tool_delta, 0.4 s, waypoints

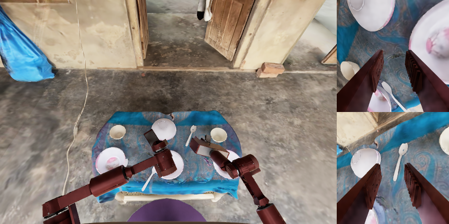R 167 767 402, -21 63 75, 92 39 -7, 30. L -54 772 357, -8 91 40, 55 38 -74, 29. Base. Camera 904, 1 79 61, 100 -1 0

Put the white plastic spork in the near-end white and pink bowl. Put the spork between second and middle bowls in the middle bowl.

R509498567462455510498 L420560492473489462499 B500500500
